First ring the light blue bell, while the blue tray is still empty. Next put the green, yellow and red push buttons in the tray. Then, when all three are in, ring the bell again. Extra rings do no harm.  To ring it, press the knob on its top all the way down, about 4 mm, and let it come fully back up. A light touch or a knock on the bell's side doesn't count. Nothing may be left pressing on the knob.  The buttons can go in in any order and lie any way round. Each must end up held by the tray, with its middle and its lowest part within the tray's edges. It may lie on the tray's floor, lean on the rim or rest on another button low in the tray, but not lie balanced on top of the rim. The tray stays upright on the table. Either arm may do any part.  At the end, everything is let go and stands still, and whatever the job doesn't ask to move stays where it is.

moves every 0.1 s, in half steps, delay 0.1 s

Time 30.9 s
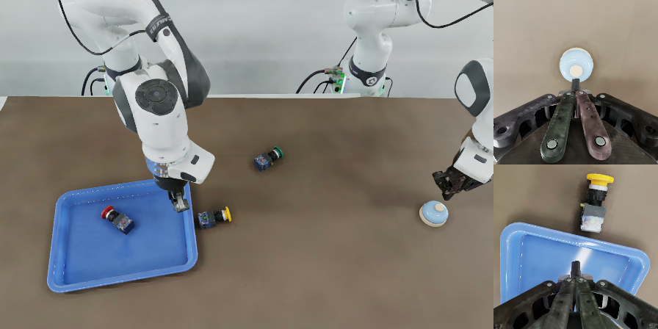C554 R461701365496600499543501410000e410594466 L621699375499600501400499492000e607587484

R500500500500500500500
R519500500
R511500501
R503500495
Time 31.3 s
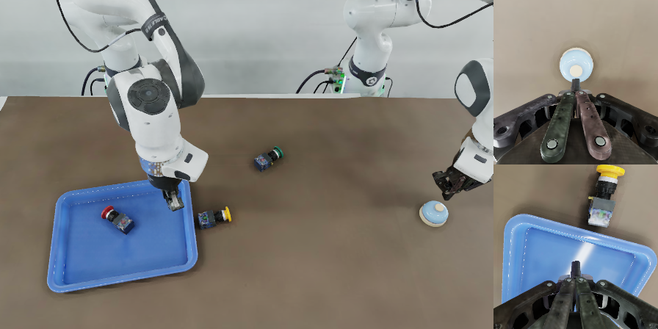C554 R459701365496600499544501410000e409593467 L621699375499600501400499492000e607587484

R501498496
R501498496
R501498496500498500540
R501498496500498500540
R501498496500500500540
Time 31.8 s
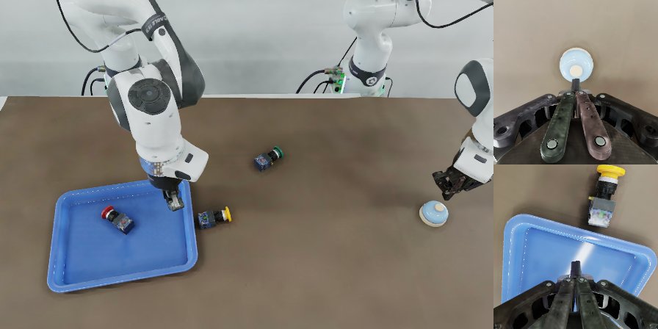C554 R459701365496600499545501411008e409593467 L621699375499600501400499492000e607587484

R501498497502500499540
R501500497502500499540
R500500500502500499540
R498500501502500499527
